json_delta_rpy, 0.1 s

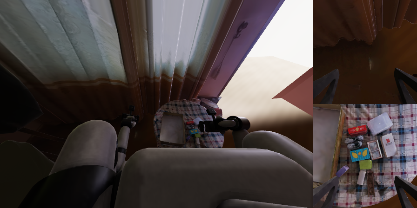R 371 -280 181, 43 0 -90, 0 -100 0, 89. L 529 283 78, 71 14 -69, -3 -97 -22, 89. Base. Camera 65 61 722, 70 0 -72, 0 -100 0

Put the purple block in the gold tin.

{"left": {"grip": 1.00}, "base": {"forward": 2.3, "left": 0.3, "turn_left": 0.0}}
